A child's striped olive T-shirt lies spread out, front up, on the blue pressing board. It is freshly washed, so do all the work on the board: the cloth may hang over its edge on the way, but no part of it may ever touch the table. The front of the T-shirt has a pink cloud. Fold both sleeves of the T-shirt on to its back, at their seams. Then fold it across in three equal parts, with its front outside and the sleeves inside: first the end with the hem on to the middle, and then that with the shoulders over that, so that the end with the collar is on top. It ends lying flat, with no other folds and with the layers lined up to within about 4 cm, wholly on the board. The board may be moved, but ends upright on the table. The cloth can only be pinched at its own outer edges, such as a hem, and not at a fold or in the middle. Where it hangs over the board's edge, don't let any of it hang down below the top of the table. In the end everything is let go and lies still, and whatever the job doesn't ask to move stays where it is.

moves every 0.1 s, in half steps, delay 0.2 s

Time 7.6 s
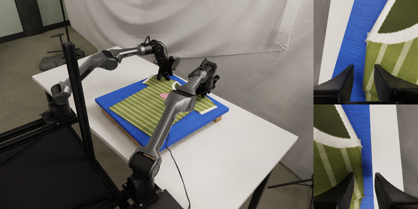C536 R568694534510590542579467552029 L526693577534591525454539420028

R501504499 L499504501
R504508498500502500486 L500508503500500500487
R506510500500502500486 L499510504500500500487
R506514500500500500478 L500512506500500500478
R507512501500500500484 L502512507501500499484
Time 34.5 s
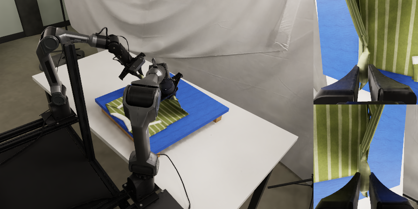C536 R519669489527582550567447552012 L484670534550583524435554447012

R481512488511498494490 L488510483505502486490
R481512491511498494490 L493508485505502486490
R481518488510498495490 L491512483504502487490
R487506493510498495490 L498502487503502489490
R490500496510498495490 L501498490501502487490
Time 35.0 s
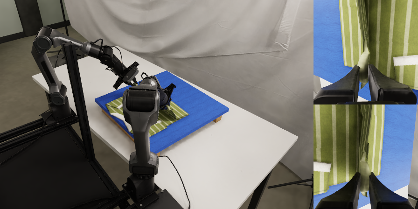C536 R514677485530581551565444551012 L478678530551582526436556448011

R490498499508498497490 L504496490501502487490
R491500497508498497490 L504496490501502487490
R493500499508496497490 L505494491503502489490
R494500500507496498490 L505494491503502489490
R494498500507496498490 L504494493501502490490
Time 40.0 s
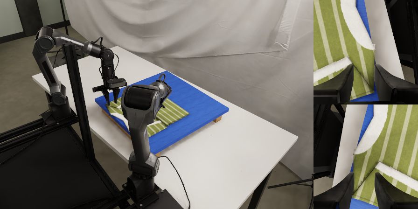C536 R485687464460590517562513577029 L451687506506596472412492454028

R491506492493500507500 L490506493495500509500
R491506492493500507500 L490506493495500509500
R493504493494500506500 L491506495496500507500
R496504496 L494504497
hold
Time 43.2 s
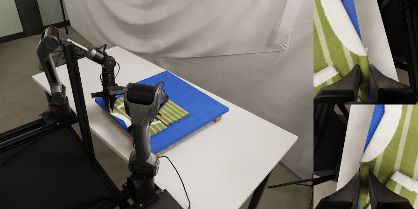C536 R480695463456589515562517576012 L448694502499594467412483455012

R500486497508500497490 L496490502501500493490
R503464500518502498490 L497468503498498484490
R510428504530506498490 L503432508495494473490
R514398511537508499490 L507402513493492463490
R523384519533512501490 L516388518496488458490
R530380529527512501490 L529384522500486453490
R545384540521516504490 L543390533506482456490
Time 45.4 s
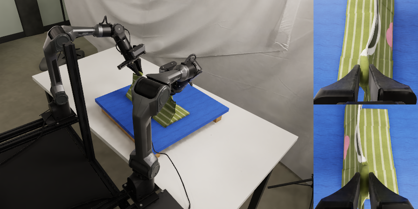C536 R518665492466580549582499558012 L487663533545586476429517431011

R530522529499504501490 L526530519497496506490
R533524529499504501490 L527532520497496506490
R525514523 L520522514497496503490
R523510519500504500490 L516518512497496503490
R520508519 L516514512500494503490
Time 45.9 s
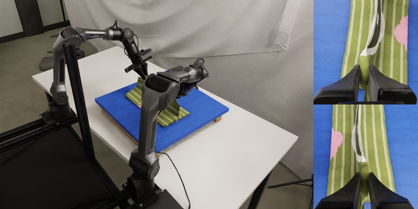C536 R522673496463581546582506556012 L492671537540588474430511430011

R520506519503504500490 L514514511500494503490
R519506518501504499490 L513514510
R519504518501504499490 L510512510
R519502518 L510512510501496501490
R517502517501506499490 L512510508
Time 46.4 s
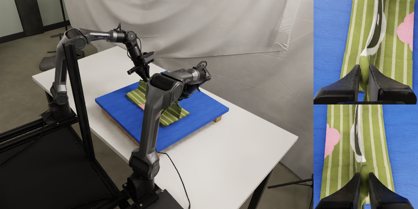C536 R524677498461581544583509556012 L494675539538588472431507428011

R517502517501506499490 L513510510
R516498515503506497490 L512506508
R515494514503504497490 L507502507
R512492511503504497490 L506498506
R510492510503504497490 L506498506
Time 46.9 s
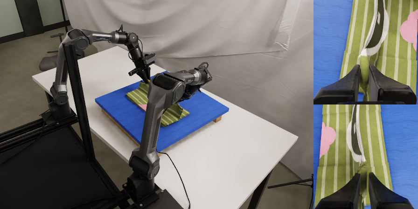C536 R526679499461581544583510555012 L495677539537589472431506428011

R509490508503504497490 L506498506
R509490508 L507498504
R507492507 L504498504
R506494506 L503498503
R504496504
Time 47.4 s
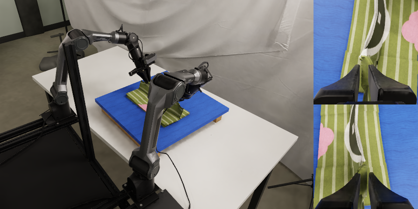C536 R526678499462581544583510554012 L495677540538588473432507427011

R501498501
hold
hold
hold
hold
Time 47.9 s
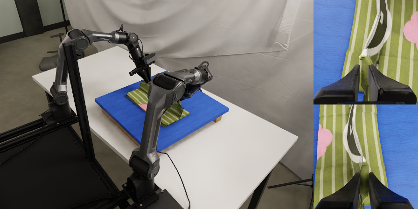C536 R527678500462581545584509554012 L495677540538589474432508427011

R501504501500500500514 L503504503499500501514
R507508504500500500510 L507508504499500501509
R520518514503500497513 L520520514501500499512
R532528525504500496506 L529530522503500497505
R546516536510498487507 L543518533508500488507
R553498542516498480500 L551502537514502483500
R550462526521500475508 L534466537516502477508
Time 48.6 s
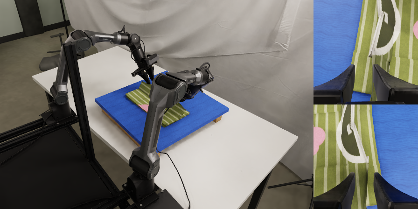C536 R531681503465581546584507553028 L500680544540588476433511427027

R543436505522504474506 L514436538518498475506
R542428476518506478508 L487428546514496480508
R543426455514508483506 L470424555511494483506
R542438441508508488507 L461432559508494488507
R539448438505508491505 L455440556504496493505
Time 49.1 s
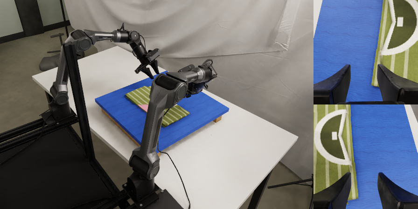C536 R541671504479579558586486550041 L503671553552584487436528428040

R521468454501502496500 L470458532
R504486473 L482472510
R493498487 L493484496
R493500493 L497488492
R493500493 L497486492
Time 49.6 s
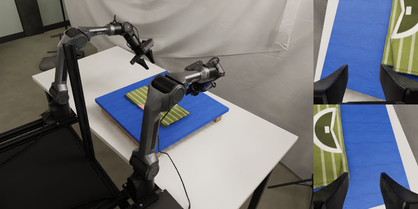C536 R547664497485578561588482545045 L498665561554584491439531427044

R493500493 L497488492
R494500494 L497488494
R497500494 L498492496
R497502497
hold
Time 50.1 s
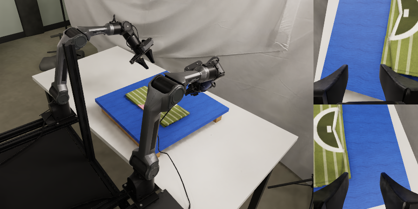C536 R546664497484578561587482546045 L497664560555583489438531428044

hold
hold
hold
hold
hold
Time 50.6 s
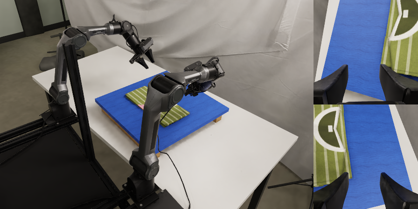C536 R546664496484578560587482547045 L497664560555583489438531428044

hold
hold
hold
hold
hold
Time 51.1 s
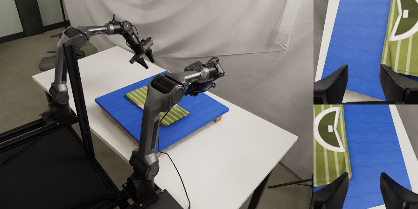C536 R546664496484578560587482547045 L497664560555583489438531428044

hold
hold
hold
hold
hold
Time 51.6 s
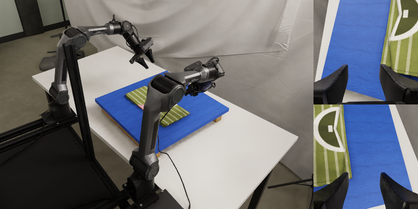C536 R546664496484578560587482547045 L497664560555583489438531428044

done
